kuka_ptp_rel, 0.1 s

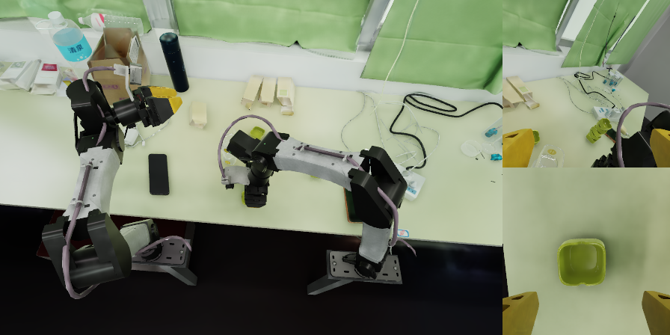R joints 59 110 83 -56 -4 -35, 188 30 68, -1 16 -99, 100 7 1, 72. L joints 18 63 45 18 78 -32, 297 233 334, 49 -87 0, -74 -42 52, 78. Camera -161 25 852, 48 1 -88, 7 -100 2

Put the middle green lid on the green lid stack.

R: PTP_REL {A1 -0.05, A2 -0.15, A3 -0.14, A4 0.13, A5 -0.01, A6 -0.08}
R: GRIP(70.7)
